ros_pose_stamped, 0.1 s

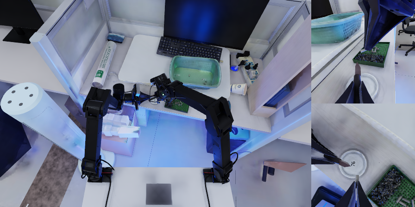R 419 -9 29, 44 21 -87, 46 -89 1, 4. L 435 56 -8, 14 -99 -10, -99 -13 -7, 11. Camera -134 29 873, 51 -2 -86, 0 -100 2
right_pose: {position: {x: 0.4187, y: -0.0092, z: 0.0294}, orientation: {x: -0.940, y: -0.229, z: -0.245, w: 0.054}}
right_gripper: {position: 0.0037}
left_pose: {position: {x: 0.4348, y: 0.0560, z: -0.0081}, orientation: {x: 0.542, y: -0.504, z: 0.523, w: 0.423}}
left_gripper: {position: 0.0107}

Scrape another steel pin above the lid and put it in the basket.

right_pose: {position: {x: 0.4188, y: 0.0014, z: 0.0317}, orientation: {x: -0.936, y: -0.245, z: -0.246, w: 0.063}}
right_gripper: {position: 0.0000}
left_pose: {position: {x: 0.4347, y: 0.0559, z: -0.0080}, orientation: {x: 0.542, y: -0.504, z: 0.523, w: 0.423}}
left_gripper: {position: 0.0000}
